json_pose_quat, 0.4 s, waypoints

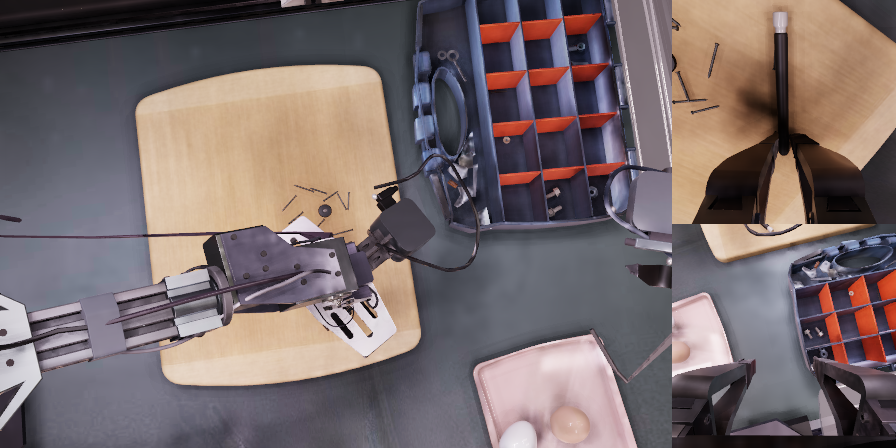R 75 -278 150, 11 40 -91, 97 -25 1, 54. L 66 28 31, -4 4 -100, -86 -52 1, 8. Camera 14 24 888, 15 -2 -99, -14 -99 0
{"right": {"position": [0.075, -0.278, 0.150], "rotation": [0.126, -0.773, -0.598, -0.168], "gripper": 0.054}, "left": {"position": [0.066, 0.028, 0.031], "rotation": [0.010, -0.870, 0.492, 0.028], "gripper": 0.008}}

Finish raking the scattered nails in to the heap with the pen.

{"right": {"position": [0.075, -0.279, 0.150], "rotation": [0.125, -0.774, -0.598, -0.167]}, "left": {"position": [0.086, 0.043, 0.034], "rotation": [0.014, -0.871, 0.491, 0.028], "gripper": 0.000}}
